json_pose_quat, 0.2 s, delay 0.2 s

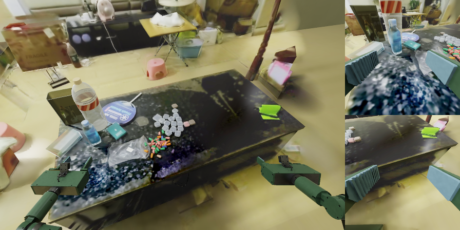R 477 -407 129, 78 -1 -62, -1 -100 1, 86. L 475 392 131, 93 -1 -36, -1 -100 -1, 86. Base. Camera 139 -1 757, 69 0 -72, 0 -100 0
{"right": {"position": [0.477, -0.407, 0.129], "rotation": [0.006, 0.901, -0.002, 0.434], "gripper": 0.086}, "left": {"position": [0.475, 0.392, 0.131], "rotation": [0.000, -0.824, 0.006, -0.566], "gripper": 0.086}, "base": [0.000, 0.000, 0.000]}

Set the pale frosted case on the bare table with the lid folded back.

{"right": {"rotation": [0.005, 0.901, -0.003, 0.434]}, "base": [0.016, -0.010, 0.021]}
